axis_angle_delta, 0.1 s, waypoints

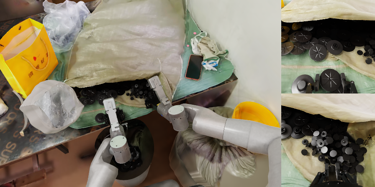R 544 -154 26, 76 19 -62, 24 -97 0, 15. L 524 29 23, 85 -2 -53, 0 -100 3, 50. Camera 116 19 876, 48 -15 -87, -29 -96 0

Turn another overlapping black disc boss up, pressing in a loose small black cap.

right position: -0.3 0.0 0.7; rotation: 0.54 0.59 0.60 0.3; gripper: 0.0
left position: -0.1 -0.1 0.8; rotation: -0.11 0.67 -0.73 0.4; gripper: 0.7
